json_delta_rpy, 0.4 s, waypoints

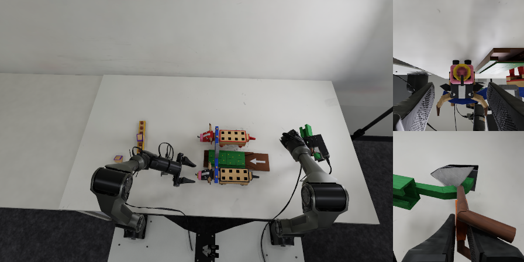R 312 -422 123, 15 -60 -79, -98 -18 -5, 13. L 210 73 75, -4 -83 -55, 100 -5 0, 64. Camera -81 34 996, 48 3 -88, 4 -100 -1

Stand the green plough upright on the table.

{"right": {"position": {"x": -77.1, "y": -2.1, "z": 17.2}, "rotation": {"roll": 19.8, "pitch": -4.4, "yaw": -24.8}, "grip": 0.00}, "left": {"position": {"x": -0.2, "y": 0.0, "z": -0.1}, "rotation": {"roll": 0.0, "pitch": 0.0, "yaw": 0.1}}}
